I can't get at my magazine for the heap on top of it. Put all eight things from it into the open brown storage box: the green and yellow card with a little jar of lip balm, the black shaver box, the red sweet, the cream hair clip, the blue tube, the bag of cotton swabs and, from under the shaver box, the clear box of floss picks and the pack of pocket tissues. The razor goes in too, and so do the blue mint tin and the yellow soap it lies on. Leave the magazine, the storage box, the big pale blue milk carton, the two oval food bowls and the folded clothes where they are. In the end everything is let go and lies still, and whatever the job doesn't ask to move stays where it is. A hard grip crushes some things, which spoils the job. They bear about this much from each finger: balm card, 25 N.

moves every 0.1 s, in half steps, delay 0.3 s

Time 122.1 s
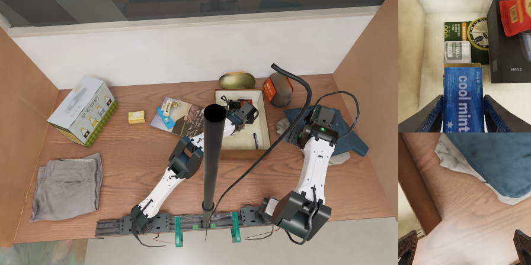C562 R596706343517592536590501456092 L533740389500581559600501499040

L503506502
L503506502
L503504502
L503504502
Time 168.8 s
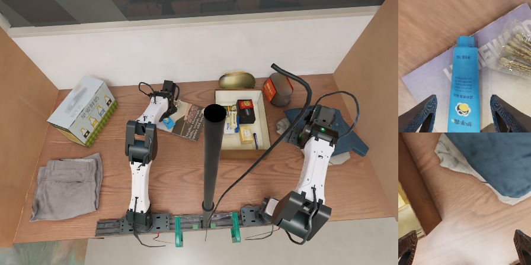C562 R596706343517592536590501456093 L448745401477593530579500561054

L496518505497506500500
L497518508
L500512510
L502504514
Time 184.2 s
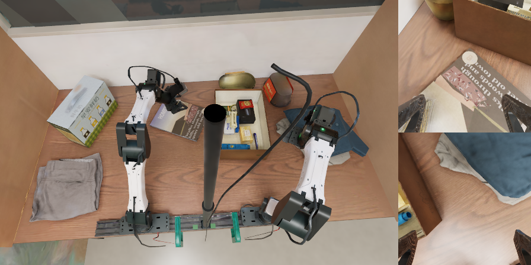C562 R596706343517592536590501456093 L474724405566569528541497409078

L443520524509498495500
L442524523509498495500
L444522523509500495500
L443528522508502493500
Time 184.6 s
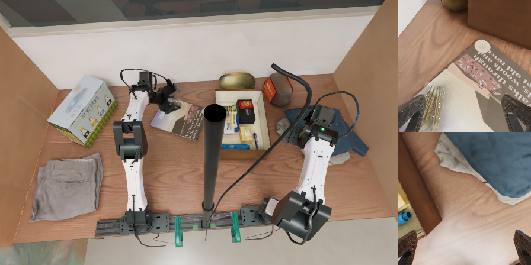C562 R596706343517592536590501456093 L466729409567568530542498409078

L443526519506500495500
L452518513505500496500
L463510512505502496500
L470506510505502496500
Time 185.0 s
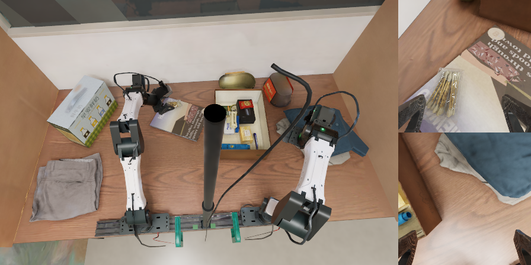C562 R596706343517592536590501456093 L457735413568565532543499410078

L471506508505500496500
L471506505
L472502506
L474502508
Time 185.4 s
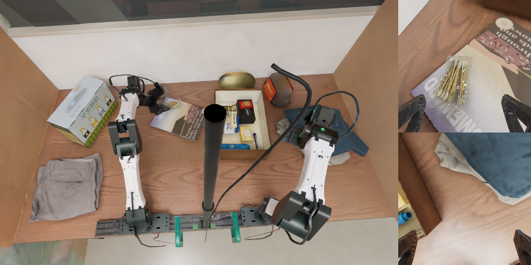C562 R596706343517592536590501456093 L452739414569564533543500410078

L475504506502500497500
L476504504
L480502503
L483496502
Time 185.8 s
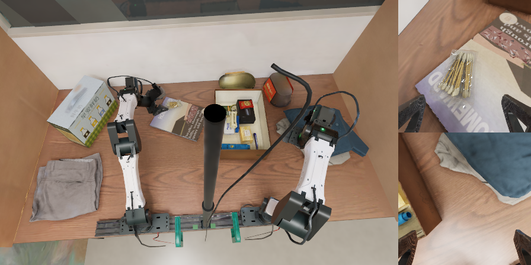C562 R596706343517592536590501456093 L450740415569564533543501410078

L486494502
L489492501
L487494500
L487494500
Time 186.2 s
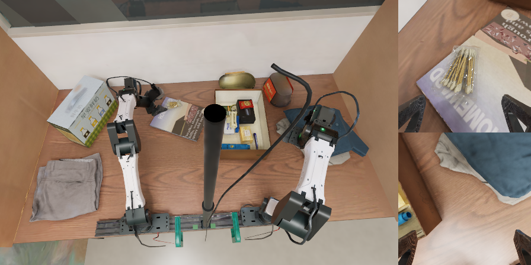C562 R596706343517592536590501456093 L448741415570564533542501409078

L489496501
L494498501
hold
hold
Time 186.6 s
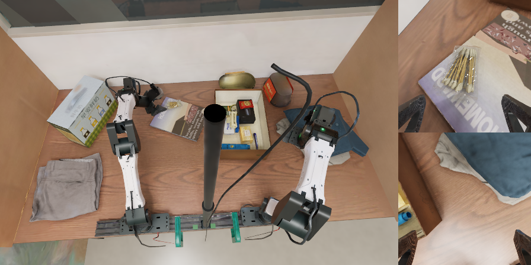C562 R596706343517592536590501456093 L447741415570563534543501410078

hold
L522512507500500497500
L542524515
L554536519498502496500
L561546512492502497500
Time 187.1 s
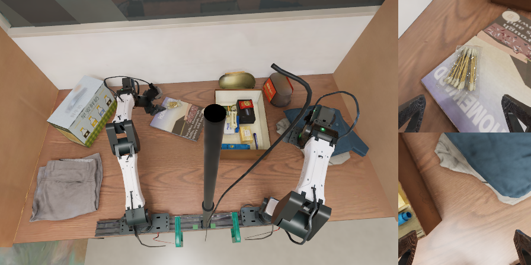C562 R596706343517592536590501456093 L447740416570562535543502410078

L557542514492502497500
L537518514
L527504518
L523500520
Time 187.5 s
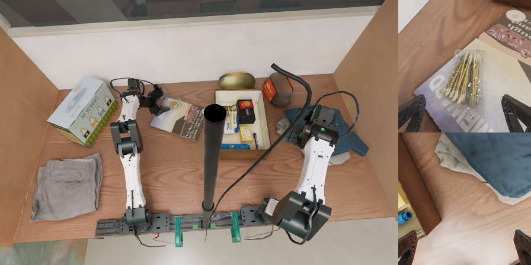C562 R596706343517592536590501456093 L453746418571561533541502409078

L525506517
L527512514
L523510510
L519508512
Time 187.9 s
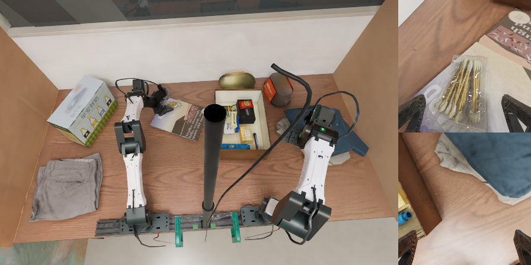C562 R596706343517592536590501456093 L456748420572561533541501409078

L515508514
L516510515502498501500
L517510513
L515506509
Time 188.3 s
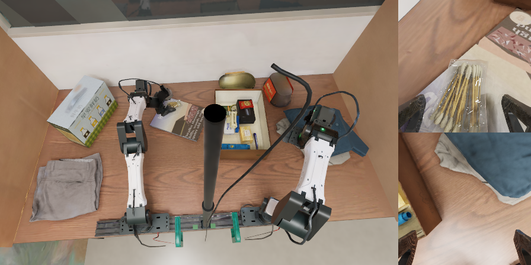C562 R596706343517592536590501456093 L458750421573561533541500409078

L512500507
L509498507
L509498507
L509498507
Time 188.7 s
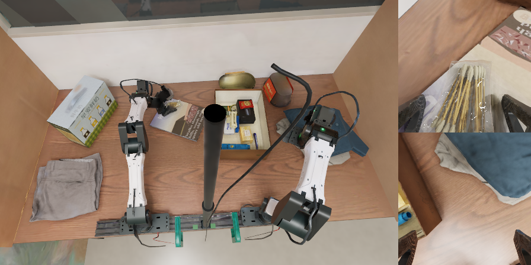C562 R596706343517592536590501456093 L459752422573560533541500409078

L508498506
L504498505
hold
L497504500
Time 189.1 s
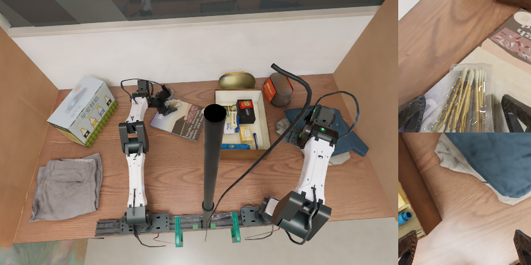C562 R596706343517592536590501456093 L460751422573560533541500409078

L497506500
L498504499
L498504499
hold
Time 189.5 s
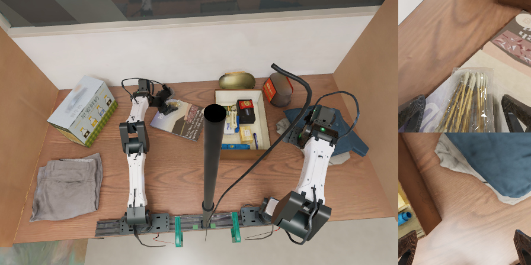C562 R596706343517592536590501456093 L461751423572561534542501409078

hold
hold
hold
hold
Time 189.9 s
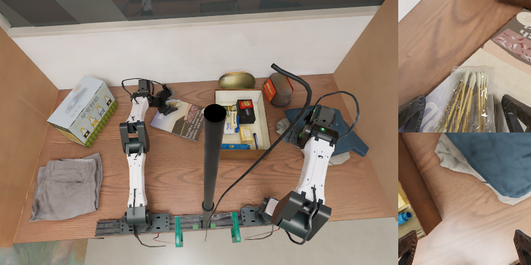C562 R596706343517592536590501456093 L461751423572561534542501409078

L500504497
L501510496
L499510494
L500512490
L500510490497500500495
L502508491498500499495
L500508490496500499493
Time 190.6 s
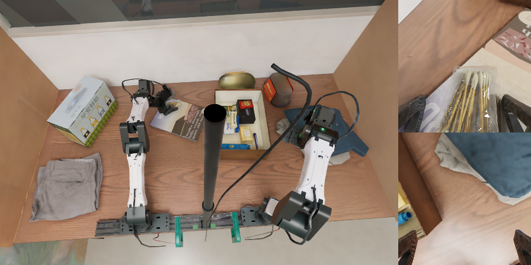C562 R596706343517592536590501456093 L461752423572560534542502409078

L499508489494500501493
L499508489496500502493
L499508489496500502493
L497508490496498502493
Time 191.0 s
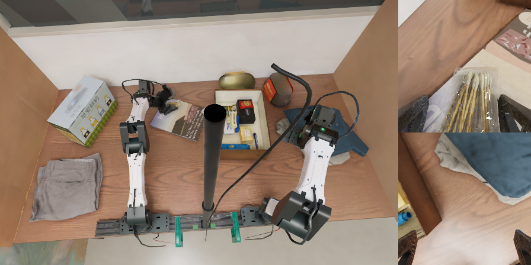C562 R596706343517592536590501456093 L461752424573559535541503409070

L496508495496498502493
L498508496496498502493
L498508499496498502493
L498508499499498502493
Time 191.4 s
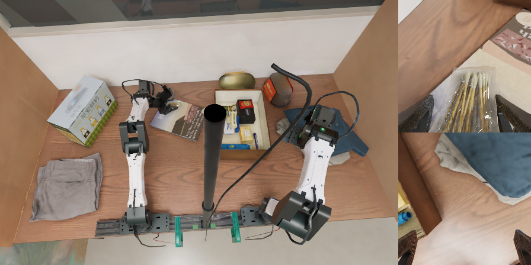C562 R596706343517592536590501456093 L461752423573559534541502409060

L497508500499498502493
L497510498496498502493
L497510498496498502493
L497510500499498502493
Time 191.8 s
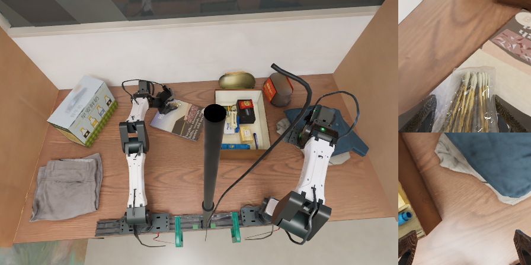C562 R596706343517592536590501456093 L461752422573559534541502409055

L497510500499498502495
L497510498496498502506
L497492500
L498470503
